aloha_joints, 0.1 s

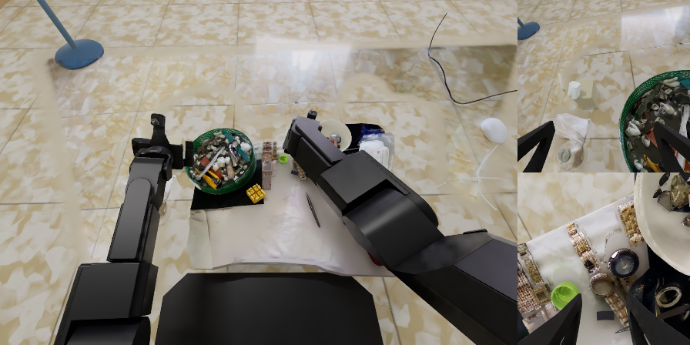R joints -36 -3 33 -43 -31 -44 56, 641 -110 48, 22 -8 -97, -37 -93 0, 44. L joints 6 -8 1 85 -1 0 -35, 609 272 146, 83 10 -55, 2 -99 -15, 99. Torso joints 210. Base. Camera 217 23 666, 50 0 -87, -1 -100 0
[0.109, -0.135, 0.012, 1.487, -0.016, -0.006, -0.613, 0.99, -0.626, -0.050, 0.569, -0.751, -0.544, -0.775, 0.984, 0.44, 0.210, 0.000, 0.000, 0.000]

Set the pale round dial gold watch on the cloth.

[0.109, -0.135, 0.012, 1.487, -0.016, -0.006, -0.613, 0.99, -0.626, -0.054, 0.562, -0.739, -0.549, -0.775, 0.963, 0.44, 0.210, 0.000, 0.000, 0.000]
